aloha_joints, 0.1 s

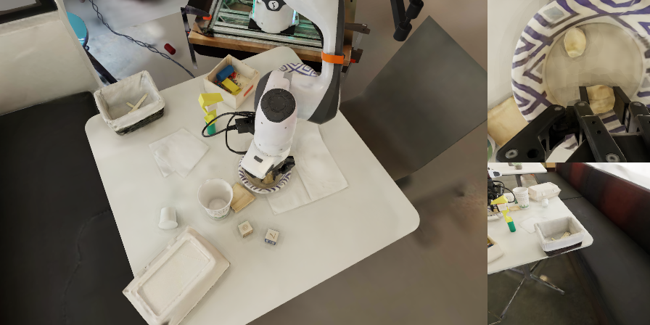R joints 21 40 -14 -105 15 143 -22, 638 88 21, 0 0 -100, -34 94 0, 30. Camera 1040 103 890, -44 -9 -89, -20 98 0
[0.368, 0.695, -0.244, -1.825, 0.255, 2.494, -0.383, 0.35]

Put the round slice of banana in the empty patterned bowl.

[0.379, 0.646, -0.258, -1.841, 0.240, 2.460, -0.374, 0.34]
